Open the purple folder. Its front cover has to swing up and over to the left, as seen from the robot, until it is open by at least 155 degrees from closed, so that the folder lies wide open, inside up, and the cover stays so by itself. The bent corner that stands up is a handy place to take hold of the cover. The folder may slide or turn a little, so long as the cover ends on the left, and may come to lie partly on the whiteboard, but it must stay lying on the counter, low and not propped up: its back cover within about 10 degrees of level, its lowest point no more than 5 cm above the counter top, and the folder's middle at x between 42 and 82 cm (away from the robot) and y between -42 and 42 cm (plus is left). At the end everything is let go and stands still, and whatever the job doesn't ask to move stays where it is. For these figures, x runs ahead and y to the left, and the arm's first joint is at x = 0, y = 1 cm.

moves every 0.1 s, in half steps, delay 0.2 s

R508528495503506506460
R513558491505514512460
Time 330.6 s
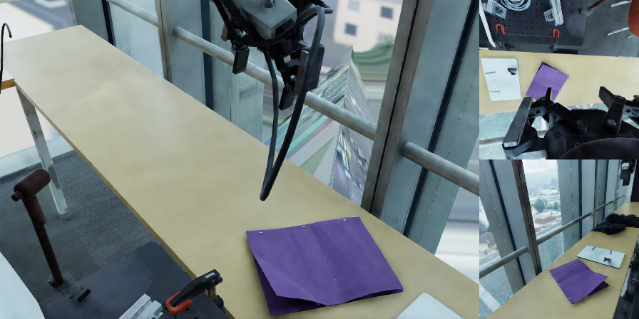C536 R507577394484597518433476570088e434493297

R521584488510520517463
R521576488509518515473
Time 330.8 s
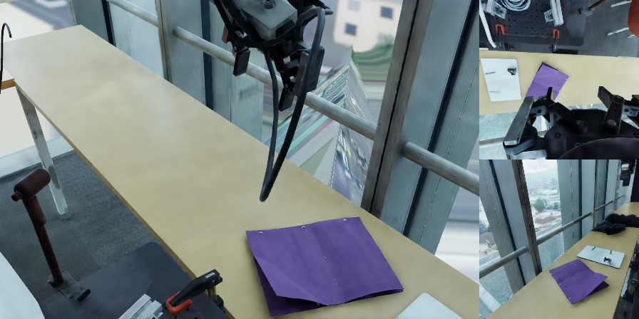C536 R508579394483597519435475571075e435493298

R523580486509518515482
R521580488512520517492
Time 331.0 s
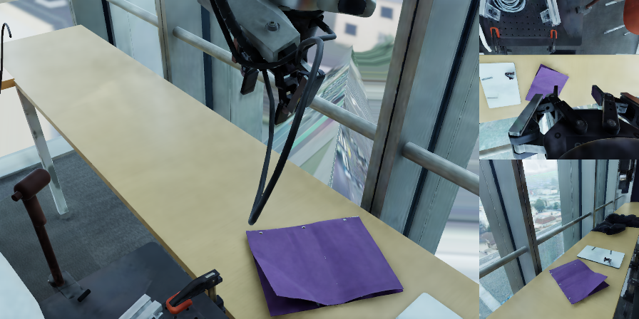C536 R509586393479596521440471575057e437492299

R523588488514522517500
R519572488511516513500
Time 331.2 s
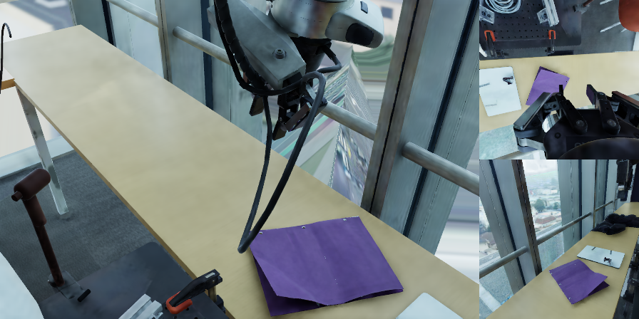C536 R510591392476594524445467577048e439492301

R521576486509516513500
R521578488511518515500
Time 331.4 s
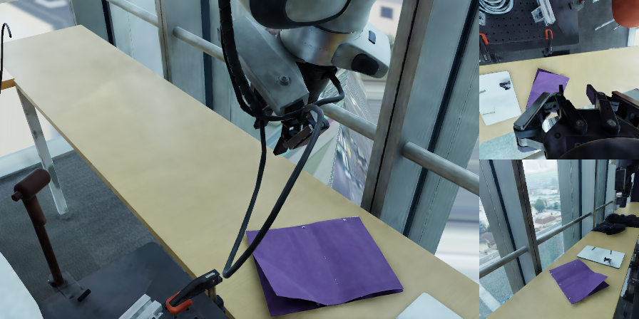C536 R512596391474593527450463578048e441492302

R523586488512522517500
R521574488509518513500
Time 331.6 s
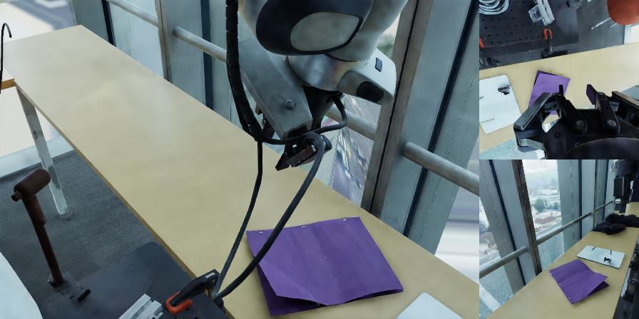C536 R513602390471591530456459580048e445492304

R523578488509518513500
R523580490511518515500
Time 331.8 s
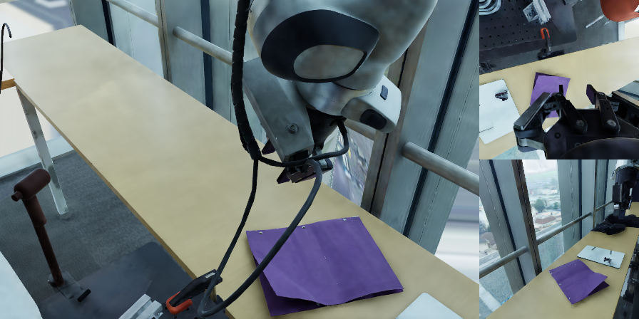C536 R514609389468589534463455581048e448492307

R525588488512520517500
R523574488509516513500
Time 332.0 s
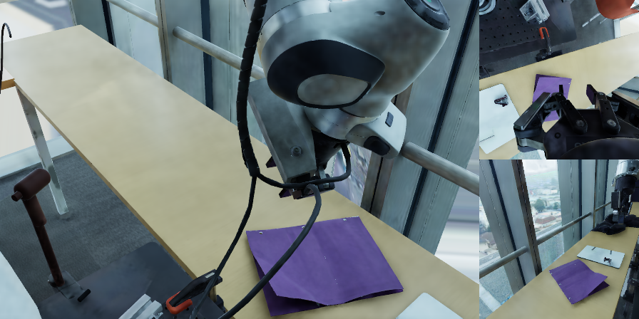C536 R515614389466586537468452582048e452493310

R523580488509518513500
R525582490509520513500
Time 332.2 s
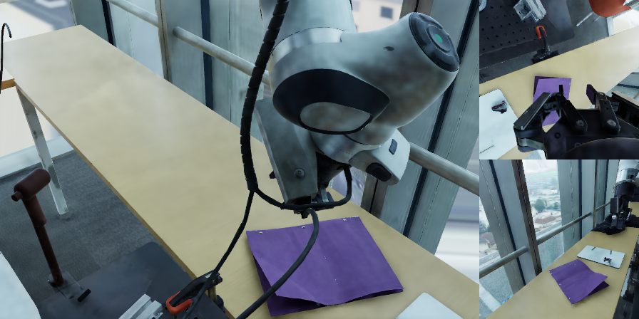C536 R517620388464584541475449582048e456494313

R527588492511522515500
R525574492509516511500
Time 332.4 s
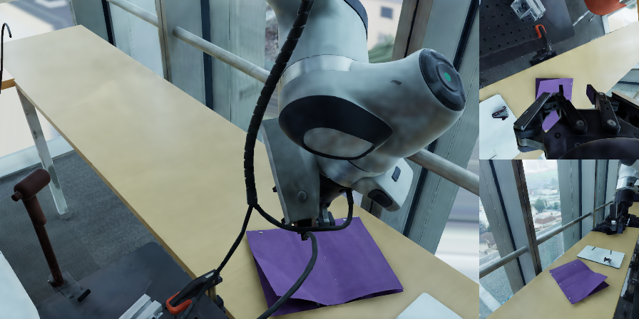C536 R517624387463582544479447582048e459495315

R530578493509516511500
R532580495509518513500
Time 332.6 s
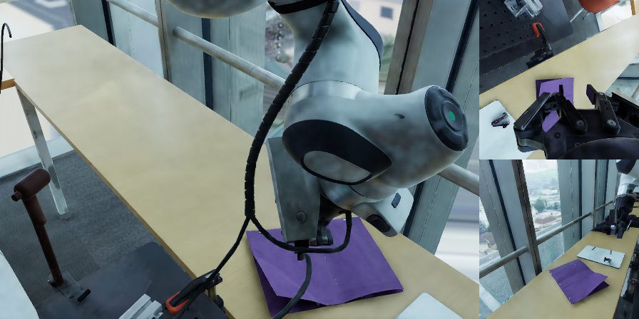C536 R518632386462579548488444582048e465497319

R534588497509522515500
R530574497509516513500
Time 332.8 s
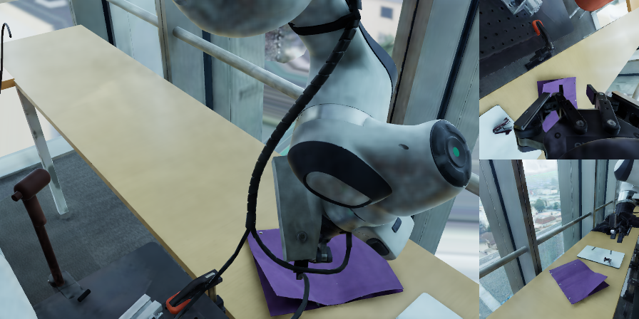C536 R519637386461577551493442581048e469499322

R528578498509516515500
R526580502512518517500
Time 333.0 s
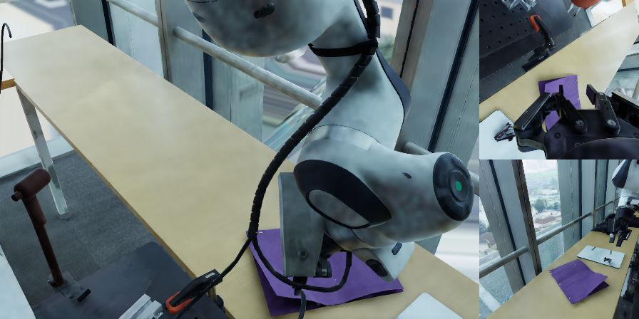C536 R521642385462575554499441581048e473501324

R526586504514520519500
R522570502511516515500
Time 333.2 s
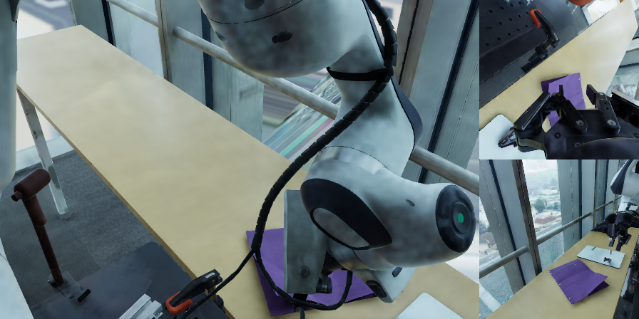C536 R522648384461573556504440580048e478504327

R520576504514516517500
R521578510514518517500
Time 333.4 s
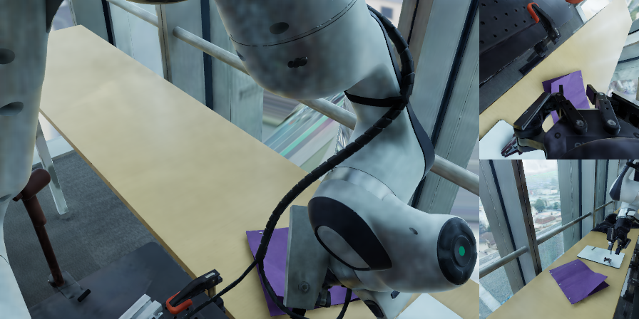C536 R523656383461570561513439578048e485509330

R521582512516520519500
R519572510513516515500
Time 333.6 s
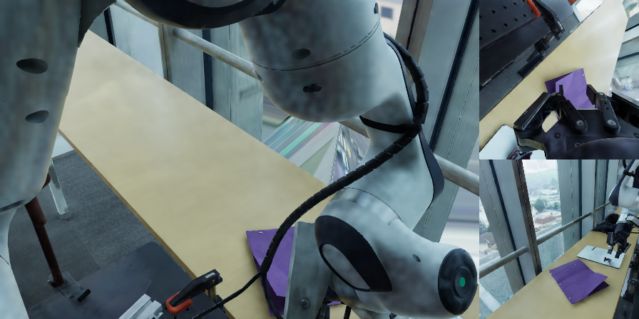C536 R524661383461567564519438576048e490514332

R515566513511512511500
R512556517509508507500
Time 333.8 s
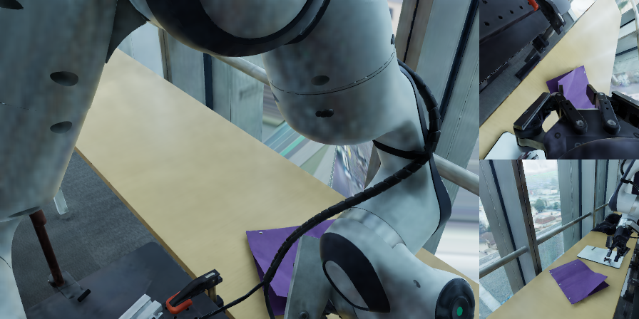C536 R525667383462564567525437574048e495519333

R510546521508506505500
R508536521508504503500
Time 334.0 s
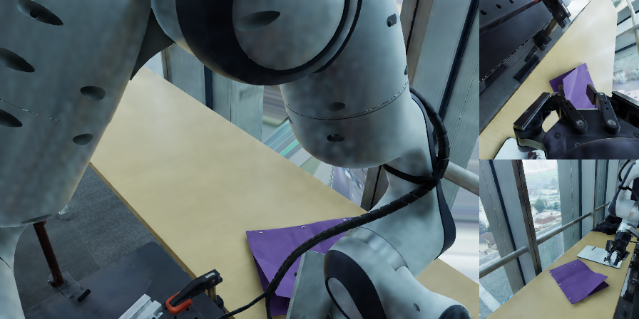C536 R525671383462562568528437573048e498522334

R508530517508504503500
R507522513508504501500
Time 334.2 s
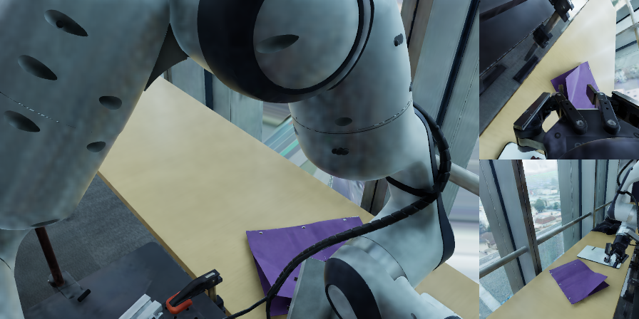C536 R525676385462561569530437572048e501526335

R509518511508504501500
R509516509506504501500
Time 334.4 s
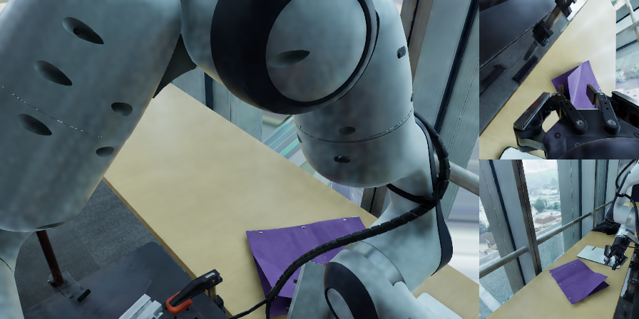C536 R525678385462561569530437572048e502528336

R507514509506504501500
R507514509506504501500
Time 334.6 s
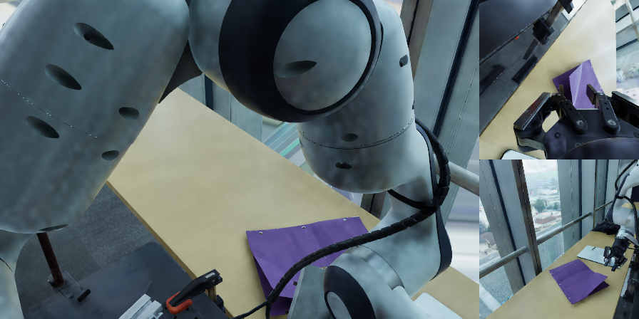C536 R525679385462561570531437572048e503529336

R505510510506502501500
R505504508506502499500
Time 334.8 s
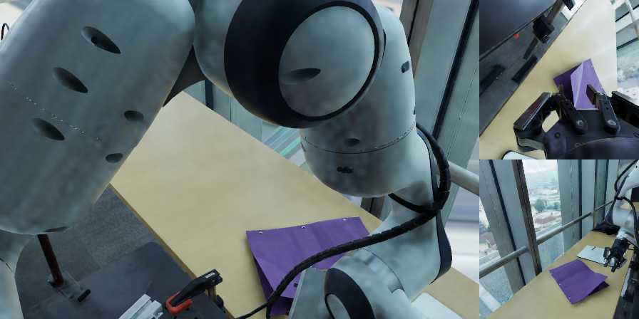C536 R526681386462560570532437571048e504531337

R507500507506502499500
R507496507506502499500
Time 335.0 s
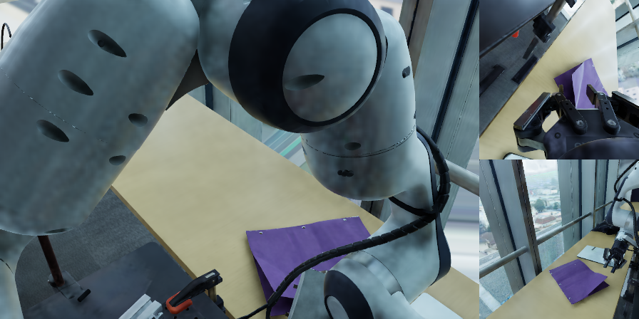C536 R526682386462560570532438571048e504532337

R507494505506502499500
R505494506506502499500
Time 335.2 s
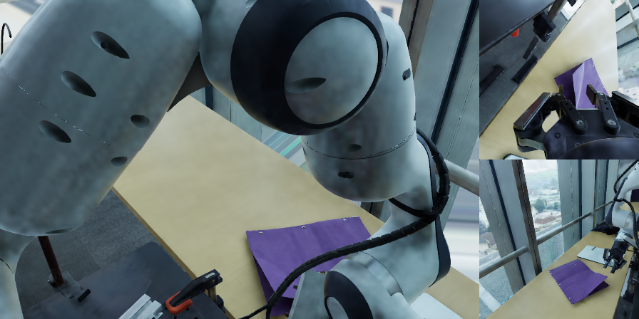C536 R526682386462560570532438571048e504532337

R504496504506502499500
hold
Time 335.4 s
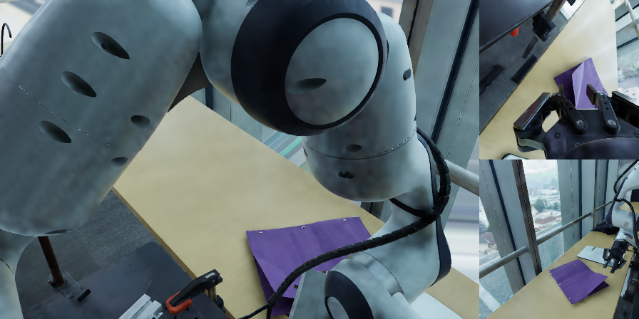C536 R526682386462560570532437571048e504532337

hold
hold
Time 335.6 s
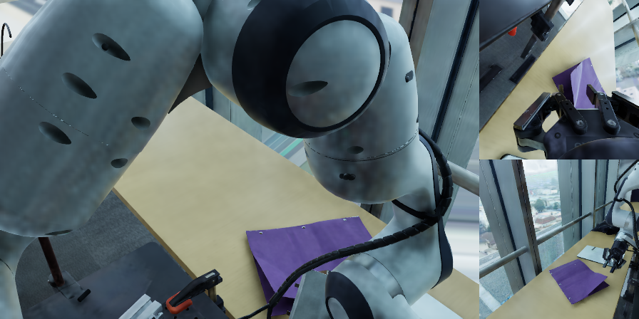C536 R526682387462559572532436570048e505532336

hold
hold
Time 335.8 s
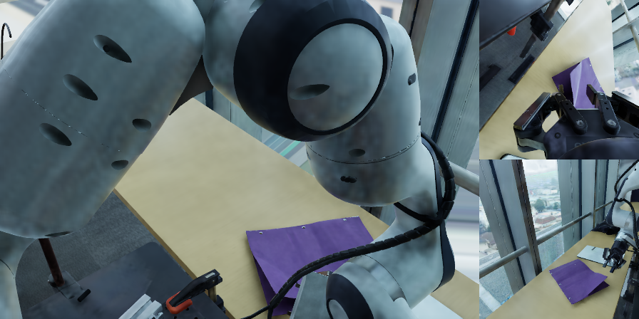C536 R527682387463558572532435569048e505533336

hold
hold
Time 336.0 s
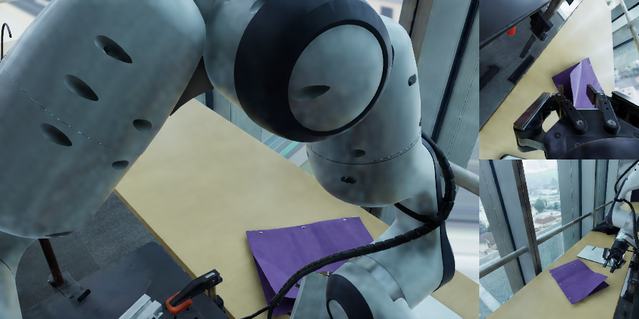C536 R526682387463558572532435569048e505533336

hold
R488514519
R477528540
R469540555
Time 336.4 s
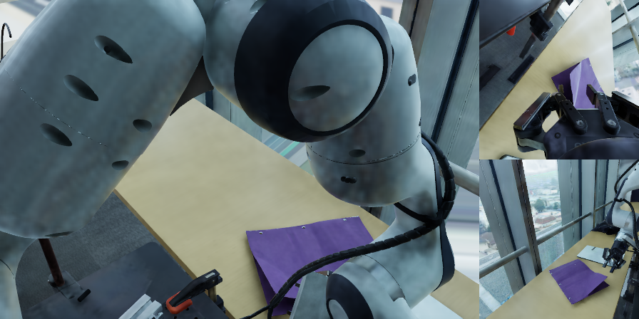C536 R526682387463558573533435569048e505533336

R467550557
R472550547494498499500
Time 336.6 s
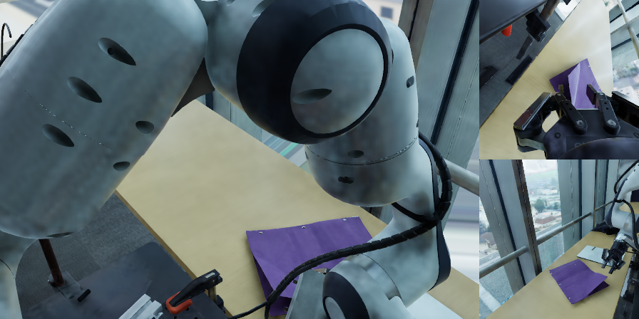C536 R524683391463556574534434567048e506534337

R481546536494498497500
R492536521494500497500
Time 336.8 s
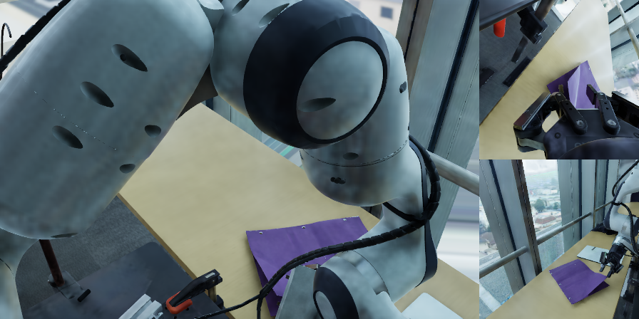C536 R522685395462556574534434567048e506536339

R499526512494500497500
R502516504494500497460
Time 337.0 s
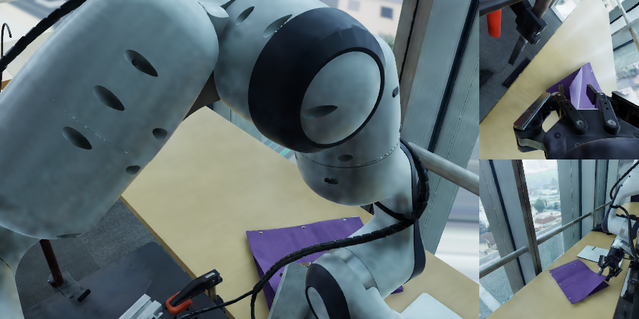C536 R519688399462556574534434567048e506539341

R504508502494500497460
R503488506494500497460
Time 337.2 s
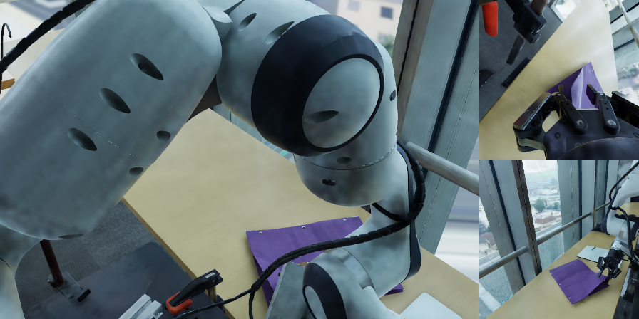C536 R519689399462556574534434567045e506539342

R501470512494500497465
R498436524494500497474
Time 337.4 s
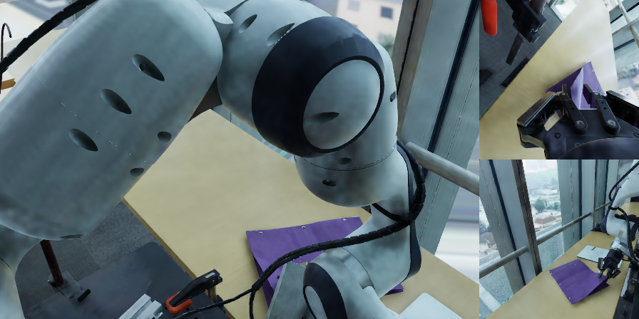C536 R520689400462556574534434567026e506540342

R497406532494500497484
R488404529485500491491
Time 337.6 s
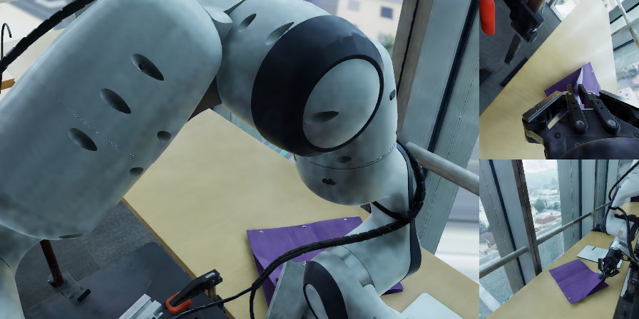C536 R520687402462555574533433567009e505538341

R477416516477498488500
R466434507471496485500
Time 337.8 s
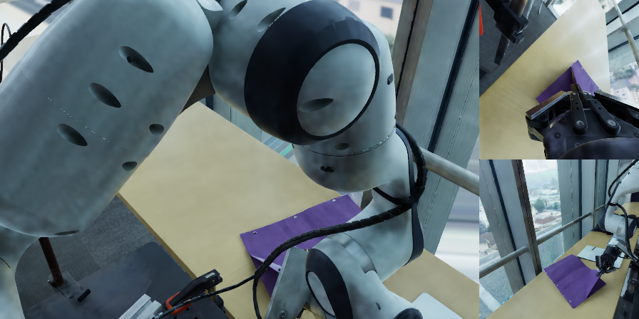C536 R522682405463555575533432566003e504535341

R466440505468496483500
R470456497475498488500
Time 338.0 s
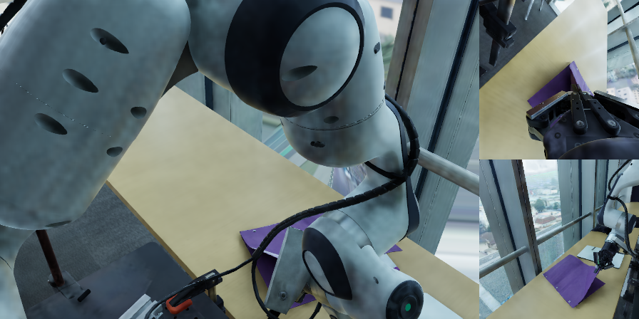C536 R521675408465560572529434569002e498528342

R477468488481500494498
R482482479488502497498
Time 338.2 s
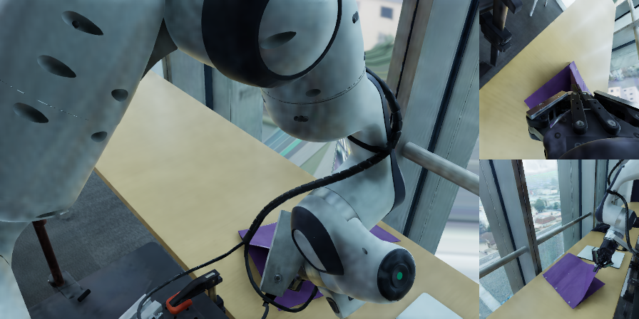C536 R520672410466565568525437573002e494524343

R490490475490502499498
R492494477492502499498
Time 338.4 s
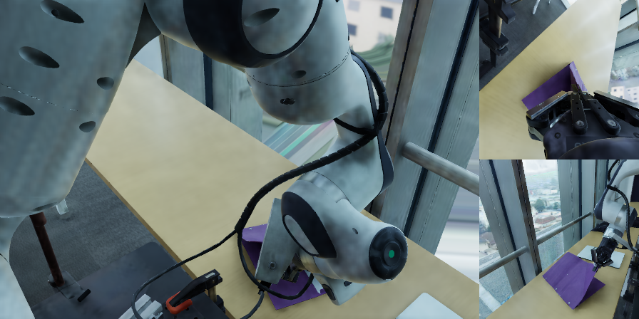C536 R519670411467567567525438574002e492522344

R494492478492502499498
R495490484494502499498
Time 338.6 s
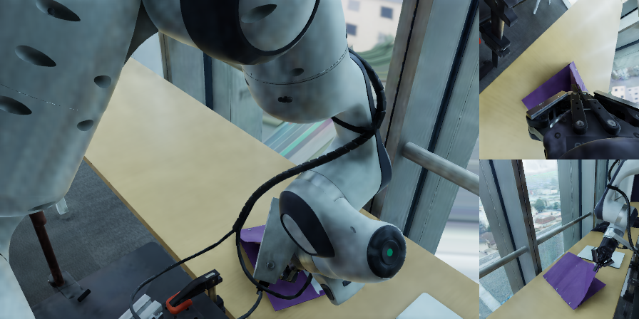C536 R518671410467567566525438575002e491522343

R495490490
R497492494
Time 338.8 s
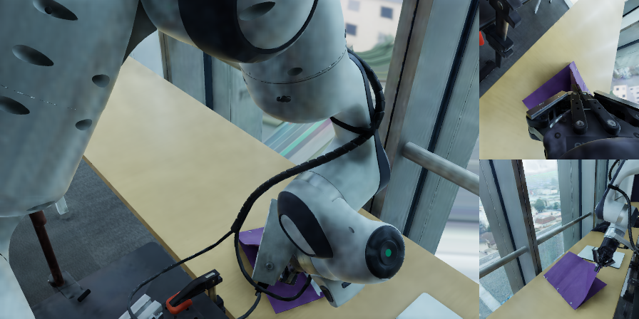C536 R518671409468568566525439575002e491521343

R498496498
hold
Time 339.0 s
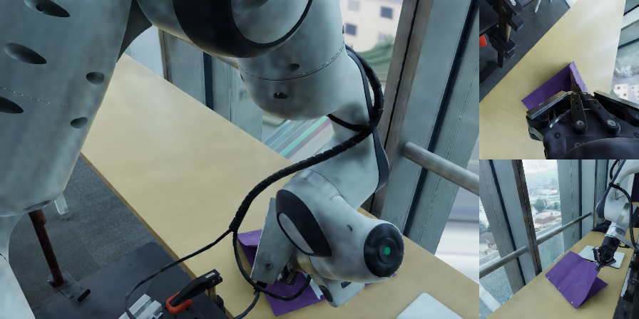C536 R518670408468569565526440576002e490520343

R498504502
R498506502
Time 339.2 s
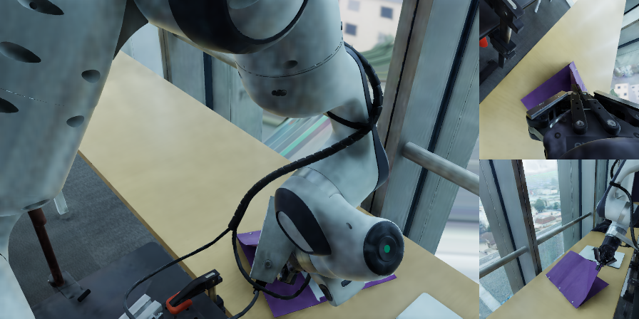C536 R518669407469569565526440576002e490519342

R498506502
R500506502
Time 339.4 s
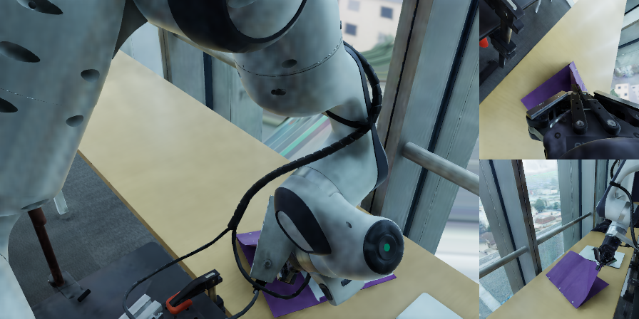C536 R518669408468569565525440576002e490519342

R500506502
R502506502
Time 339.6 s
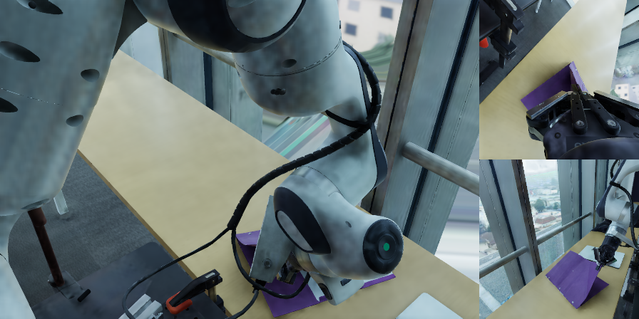C536 R517669408468569565525440576002e489519342

R502506502
R502506502
R502504502
R502504502
R502502502
R504502502
R504502504
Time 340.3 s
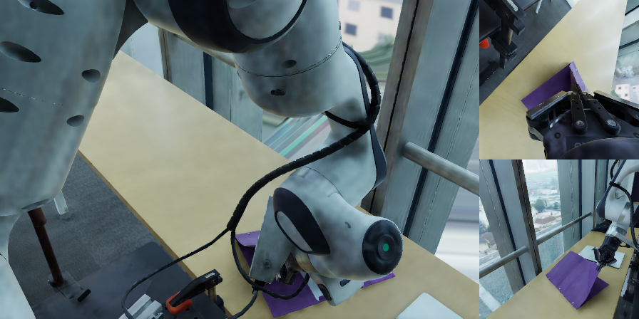C536 R517670408468569565525441576002e490519342

R504500504
R504500502
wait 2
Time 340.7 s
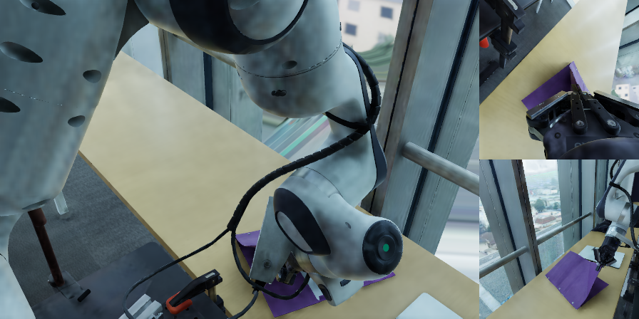C536 R518670408468569565525440576002e490520343

hold
hold
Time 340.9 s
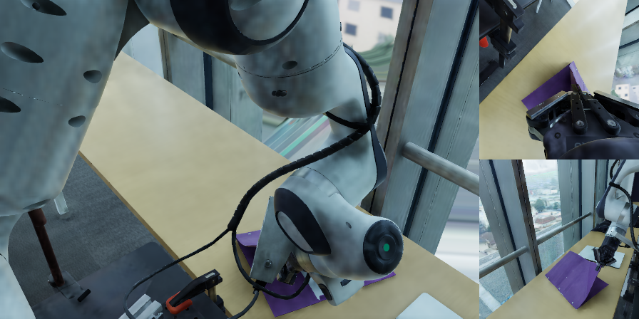C536 R518670408468569565525440576002e490520343

R491474515487496491498
R484450527474492480498
R474426542465488471498
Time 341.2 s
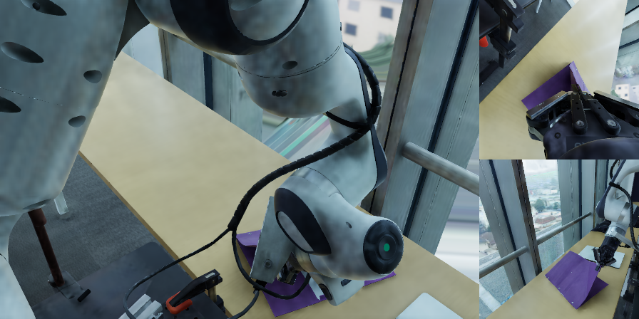C536 R518670408468570564524441577002e489519343

R465406553461486465498
R456402552457488468498
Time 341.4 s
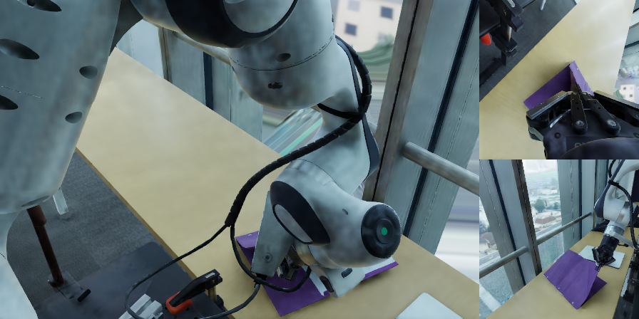C536 R518668411470577557518446582002e485517344

R453410540455492470498
R455426532454494474498
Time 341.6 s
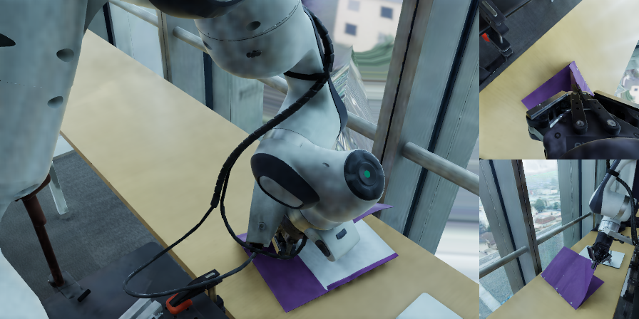C536 R517663415474583549512452587002e479514346

R456440526452498476498
R458454526452500476498
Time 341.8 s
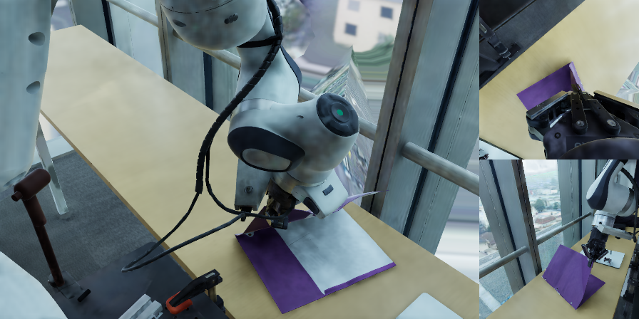C536 R513655422481592535504465594002e469509347

R461460534454500476498
R459468542454500480498
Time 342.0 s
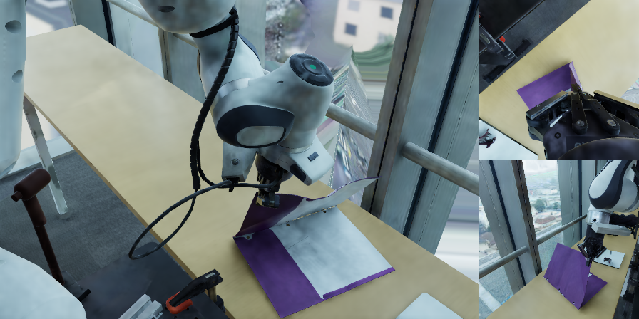C536 R510651425487597522500478598002e463508348

R462476547452500480498
R467488553450500480498
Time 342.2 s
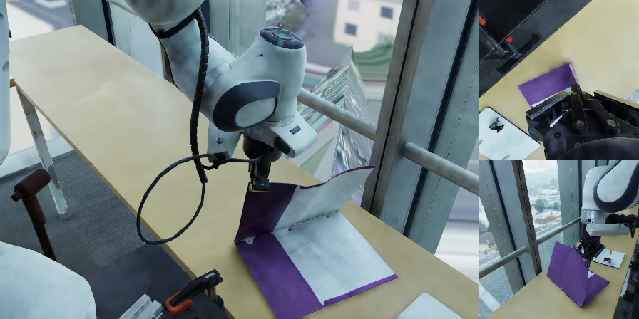C536 R507649427492599513498486599002e459508349

R471500559448500478498
R472512565446500477498
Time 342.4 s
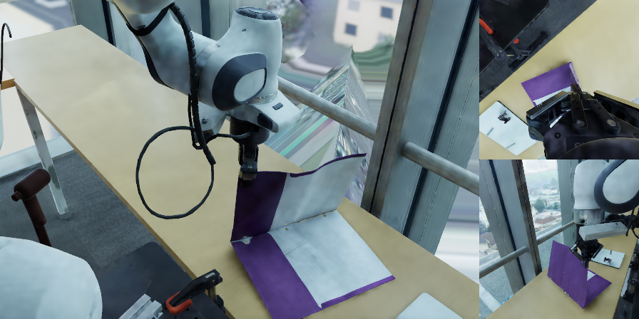C536 R502646432498600499497501600002e454509353

R472520569446500475498
R472528575446500475498
